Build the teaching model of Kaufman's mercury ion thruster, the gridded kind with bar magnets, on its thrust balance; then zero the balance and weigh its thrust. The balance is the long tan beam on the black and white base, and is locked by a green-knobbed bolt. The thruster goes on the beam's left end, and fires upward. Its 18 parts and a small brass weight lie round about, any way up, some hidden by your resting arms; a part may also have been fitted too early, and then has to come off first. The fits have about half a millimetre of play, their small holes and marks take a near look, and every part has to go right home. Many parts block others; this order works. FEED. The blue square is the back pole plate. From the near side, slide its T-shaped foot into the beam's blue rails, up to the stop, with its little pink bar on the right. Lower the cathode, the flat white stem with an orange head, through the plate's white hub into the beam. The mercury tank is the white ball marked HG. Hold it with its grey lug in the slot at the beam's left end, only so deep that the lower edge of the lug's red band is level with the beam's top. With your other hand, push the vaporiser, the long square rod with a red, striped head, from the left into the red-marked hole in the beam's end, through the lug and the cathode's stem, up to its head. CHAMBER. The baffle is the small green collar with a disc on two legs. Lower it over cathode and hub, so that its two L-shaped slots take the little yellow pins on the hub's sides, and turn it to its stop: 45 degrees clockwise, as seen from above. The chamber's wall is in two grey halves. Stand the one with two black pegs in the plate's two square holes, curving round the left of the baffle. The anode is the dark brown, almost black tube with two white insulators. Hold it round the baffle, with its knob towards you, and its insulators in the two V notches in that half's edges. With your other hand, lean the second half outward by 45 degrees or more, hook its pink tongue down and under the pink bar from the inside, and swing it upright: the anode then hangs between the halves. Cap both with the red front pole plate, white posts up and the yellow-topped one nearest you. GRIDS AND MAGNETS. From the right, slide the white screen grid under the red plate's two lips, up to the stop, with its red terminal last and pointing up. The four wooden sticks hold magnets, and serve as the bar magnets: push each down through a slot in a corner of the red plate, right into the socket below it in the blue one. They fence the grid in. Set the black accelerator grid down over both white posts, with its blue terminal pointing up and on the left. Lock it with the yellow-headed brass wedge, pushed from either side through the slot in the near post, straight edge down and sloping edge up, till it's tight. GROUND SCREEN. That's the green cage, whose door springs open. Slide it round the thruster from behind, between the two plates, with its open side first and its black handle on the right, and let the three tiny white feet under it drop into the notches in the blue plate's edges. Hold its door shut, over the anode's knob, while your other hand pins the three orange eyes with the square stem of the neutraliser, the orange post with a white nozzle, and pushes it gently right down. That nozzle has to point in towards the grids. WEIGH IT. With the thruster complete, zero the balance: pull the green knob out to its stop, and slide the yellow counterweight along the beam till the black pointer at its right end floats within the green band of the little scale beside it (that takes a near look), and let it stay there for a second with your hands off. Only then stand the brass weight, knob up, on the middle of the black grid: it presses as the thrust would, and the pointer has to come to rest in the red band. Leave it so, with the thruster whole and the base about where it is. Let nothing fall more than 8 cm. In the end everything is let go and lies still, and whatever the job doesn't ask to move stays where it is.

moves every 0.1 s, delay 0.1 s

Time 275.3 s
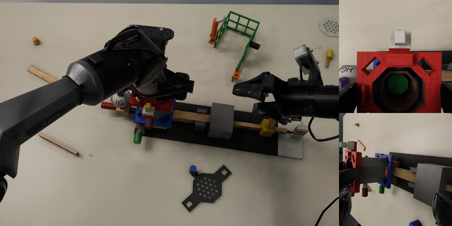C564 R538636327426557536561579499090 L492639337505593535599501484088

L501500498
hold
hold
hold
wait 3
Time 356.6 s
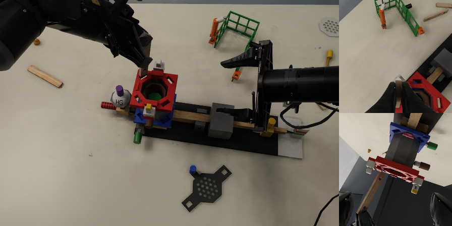C564 R524625327420554525492531405086 L490611346552575540560501420007

L500504499
L500503499
L500502499
hold
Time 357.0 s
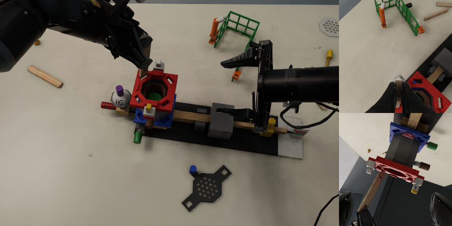C564 R524625327420554525492531405086 L490612346552575540560501420007

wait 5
L502501500
L504501500
L503502501
L503501501
L503502501
L503502501
L502503501
L500503502501500499500
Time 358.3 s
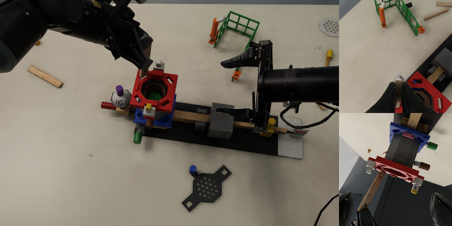C564 R524625327420554525492531405086 L490612346552575540560501420007

L498503500502500498500
L496503498503500496500
L494501496504500494500
L493500495504500494500
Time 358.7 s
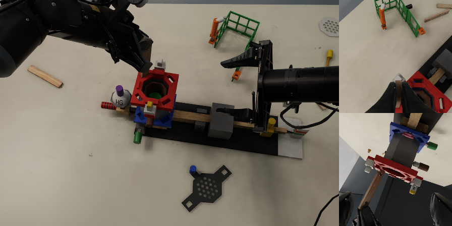C564 R524625327420554525492531405086 L490613346554573542560502420007

L494500494504500494500
L494499495504500494500
L496499496503500496500
L498497498502500498500
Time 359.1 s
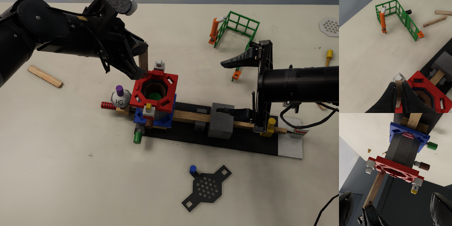C564 R524625327420554525492531405086 L488614344558568545560501420007

L499496499
L499496499
L499496499
L499496499
L499496499
